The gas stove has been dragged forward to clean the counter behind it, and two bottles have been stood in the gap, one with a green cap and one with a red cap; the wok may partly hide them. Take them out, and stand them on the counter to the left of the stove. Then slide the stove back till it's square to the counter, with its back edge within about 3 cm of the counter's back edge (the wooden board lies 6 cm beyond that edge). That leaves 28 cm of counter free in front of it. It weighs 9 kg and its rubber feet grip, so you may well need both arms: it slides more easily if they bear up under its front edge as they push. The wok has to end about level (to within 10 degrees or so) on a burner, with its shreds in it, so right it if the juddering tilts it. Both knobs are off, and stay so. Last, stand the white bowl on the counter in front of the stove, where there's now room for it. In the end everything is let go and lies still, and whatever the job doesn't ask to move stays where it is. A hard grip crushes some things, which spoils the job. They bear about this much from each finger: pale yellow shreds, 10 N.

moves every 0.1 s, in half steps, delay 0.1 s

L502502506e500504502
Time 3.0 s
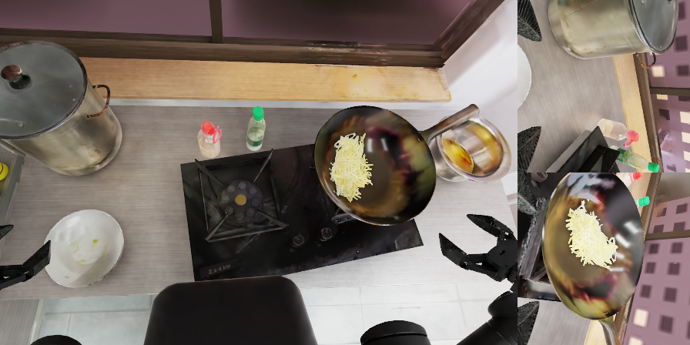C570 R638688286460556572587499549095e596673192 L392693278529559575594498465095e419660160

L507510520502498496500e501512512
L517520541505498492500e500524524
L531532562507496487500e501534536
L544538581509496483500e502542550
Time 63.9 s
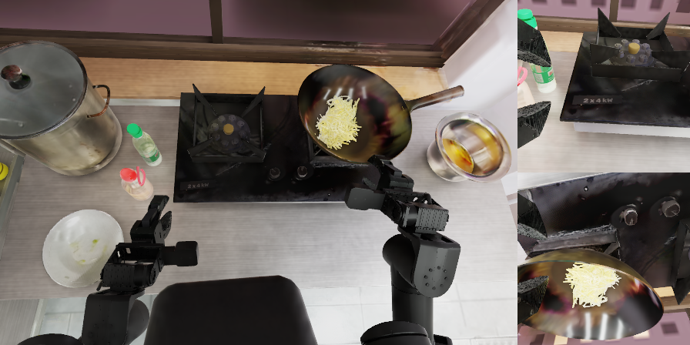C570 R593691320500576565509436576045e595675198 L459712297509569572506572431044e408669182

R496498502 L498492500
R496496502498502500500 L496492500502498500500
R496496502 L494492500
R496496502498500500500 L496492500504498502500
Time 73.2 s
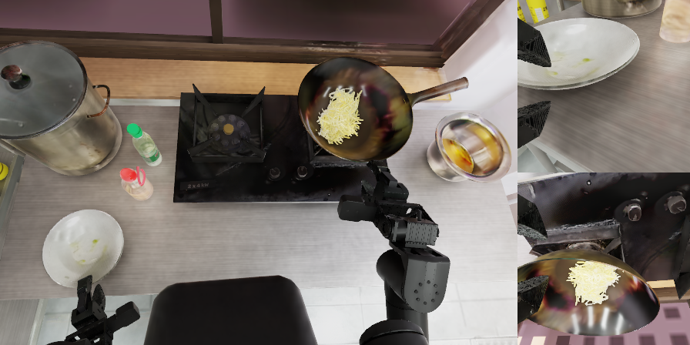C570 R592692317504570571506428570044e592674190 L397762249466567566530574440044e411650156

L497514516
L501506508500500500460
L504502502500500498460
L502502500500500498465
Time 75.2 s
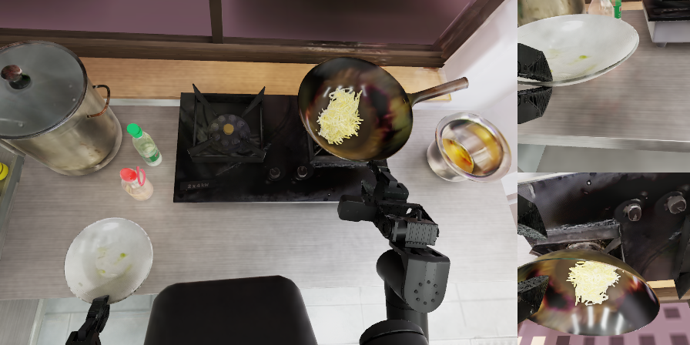C570 R592692317504570571506429570044e592674190 L416742237497567574502574433006e396623156

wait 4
L512504503500502498494e502506498
L547512513502510494494e512522493
L596524525501520488494e525546488
L643534536501528484494e539570487
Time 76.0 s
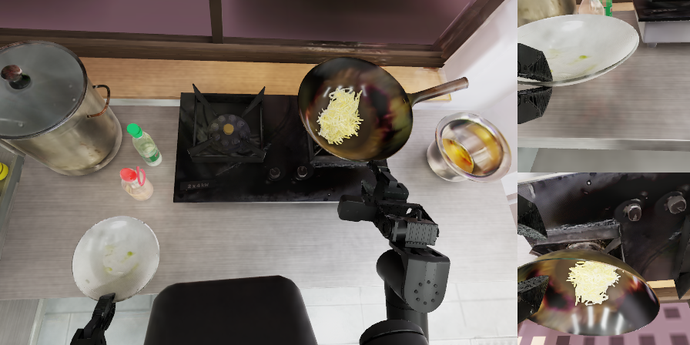C570 R592692317504570571506429570044e592674190 L423744239503567574500574433006e398626155

L680536545501538484494e550590492
L710534551501546484494e558604504
L726528550503552488494e563614518
L726520548506556496494e566616531
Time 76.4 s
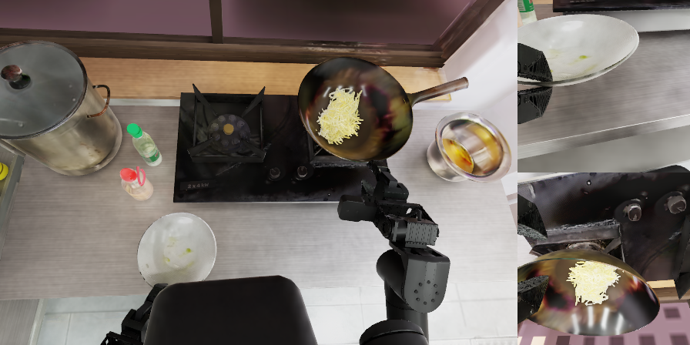C570 R592692317504570571506429570044e592674190 L466752247535566566483574435006e409646156

L716514543508558501494e565610545
L689508539508554505494e562598554
L651504535509546509494e554580554
L612500530511536509494e541560547
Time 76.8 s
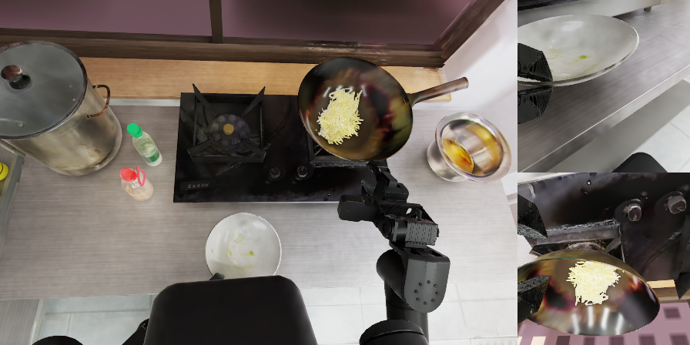C570 R592692317504570571506429570044e592674190 L503756252554567550455574450006e420663163

L570498519508522505494e526536532
L533496508502508502494e511516513
L512498501
L510496499
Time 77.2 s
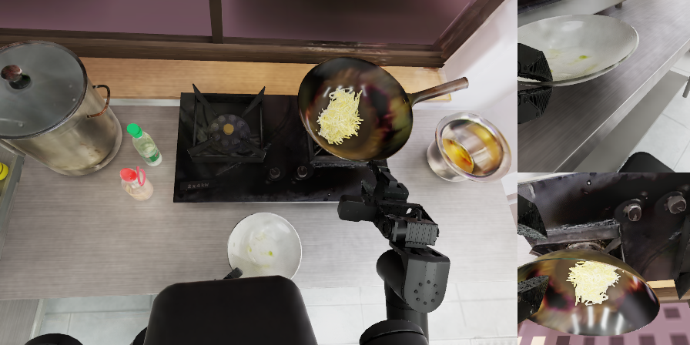C570 R592692317504570571506429570044e592674190 L511756255556568547447573457006e424669168

L510494501
L510494499
L508494499
L506496500
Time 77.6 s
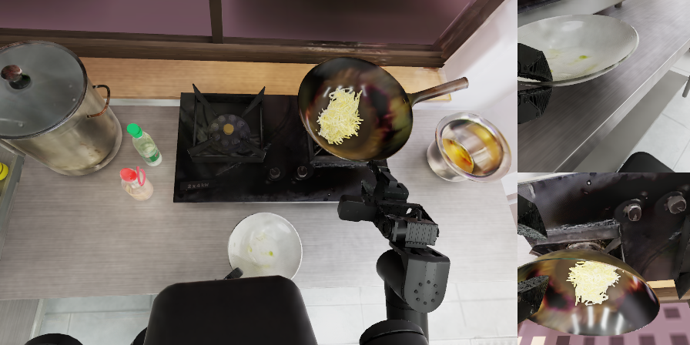C570 R592692317504570571506429570044e592674190 L511756255556568547447574457006e424670168

L504498500
hold
hold
hold
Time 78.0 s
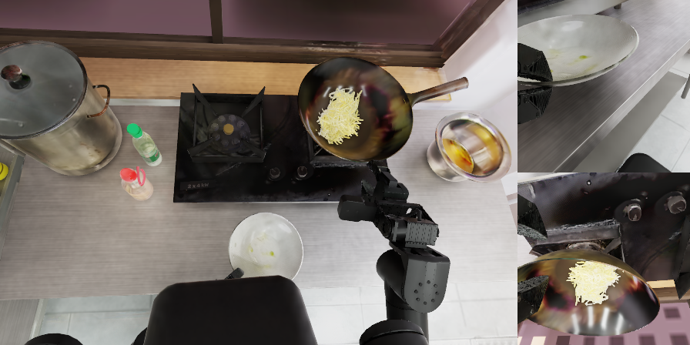C570 R592692317504570571506429570044e592674190 L512756255557567547448574457006e424670168

hold
L502510506
L503520512
L503520510
L503520508
L505524510
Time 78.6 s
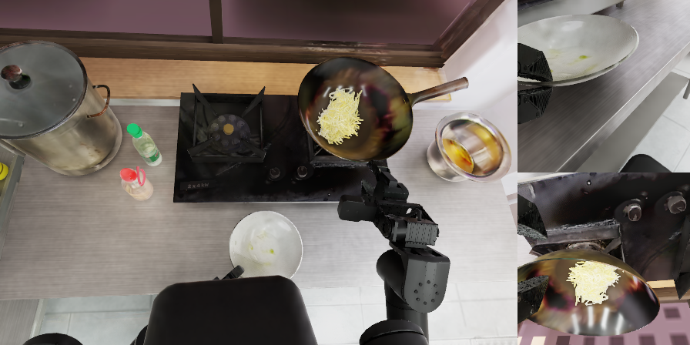C570 R592692317504570571506429570044e592674190 L512759257557567548448574457006e426672170

L503518508
L502516506
L502518504
L502520500
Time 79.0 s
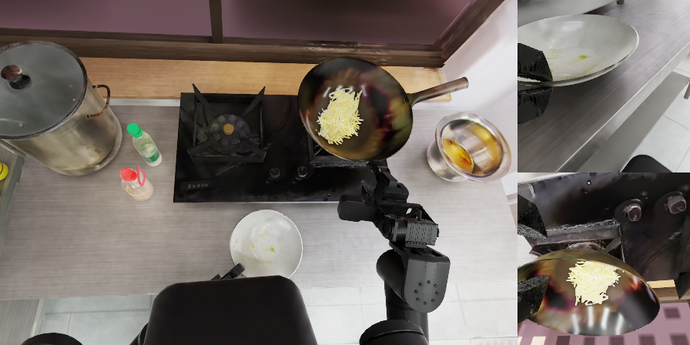C570 R592692317504570571506429570044e592674190 L513763258557567547448574457006e427673172

L500518500e493506515
L500510498500500500530e491504513
L498506498500500500530
L496508494498500502525
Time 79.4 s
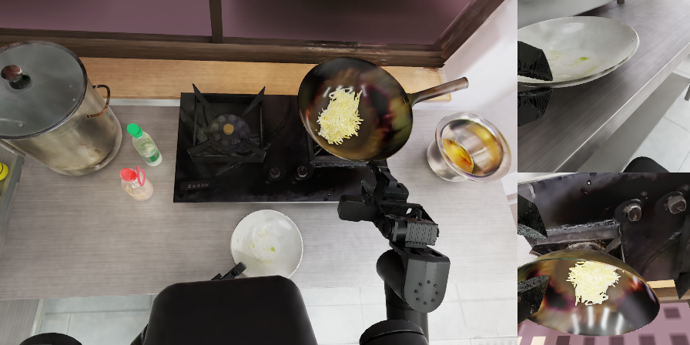C570 R592692317504570571506429570044e592674190 L514764259558566548450575457017e427674174

L491510493498502504511
L491510493
L491512493
L496508494
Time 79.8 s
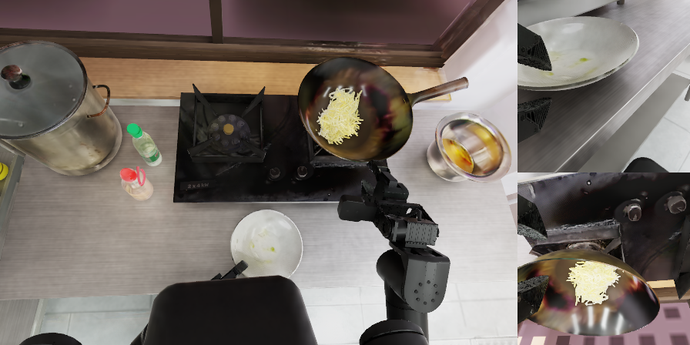C570 R592692317504570571506429570044e592674190 L514764259558566548449575458035e426674174

L496506496
L476478480
L455450463
L449434456
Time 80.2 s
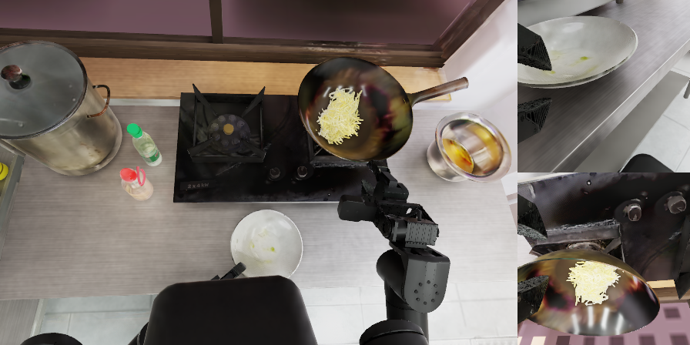C570 R592692317504570571506429570044e592674190 L511761257557567548448575458035e423672172

L451428457
L455426459
L455426461
L472454476
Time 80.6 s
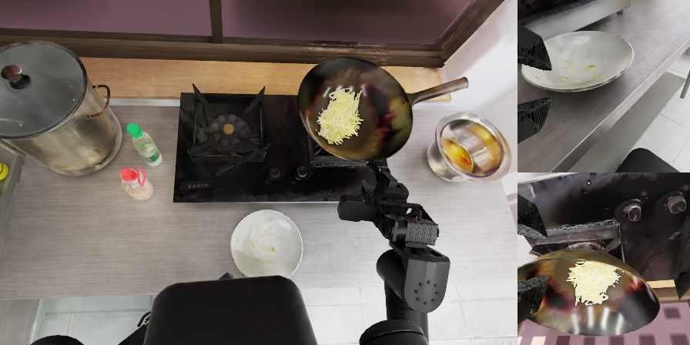C570 R592692317504570571506429570044e592674190 L501747249557567548448575458035e412661165

L489486489
hold
hold
hold
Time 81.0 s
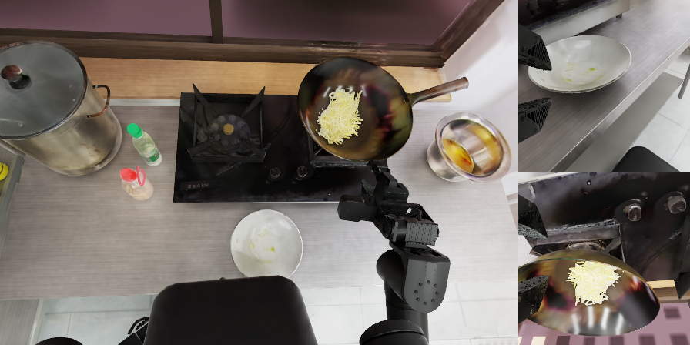C570 R592692317504570571506429570044e592674190 L499743246557567547448574458035e408656163

hold
hold
hold
hold
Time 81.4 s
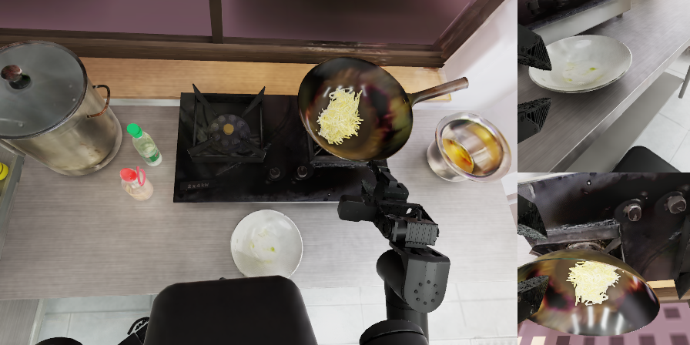C570 R592692317504570571506429570044e592674190 L499743246557567547448574457035e408656163

hold
hold
hold
hold
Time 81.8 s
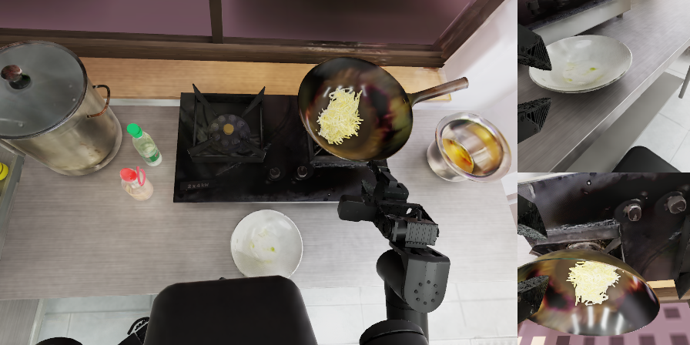C570 R592692317504570571506429570044e592674190 L499743246557567547448574457035e408656163

hold
hold
hold
hold
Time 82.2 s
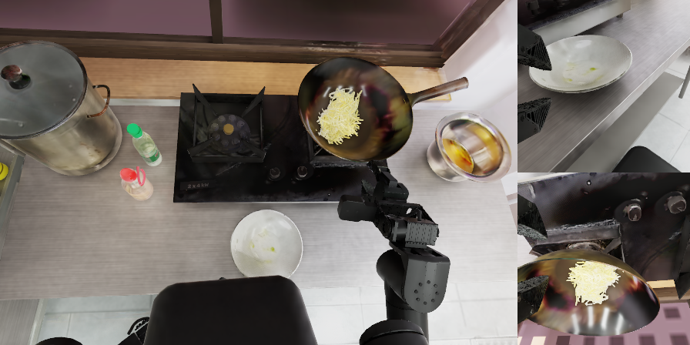C570 R592692317504570571506429570044e592674190 L499743246557567547448574457035e408656163

done
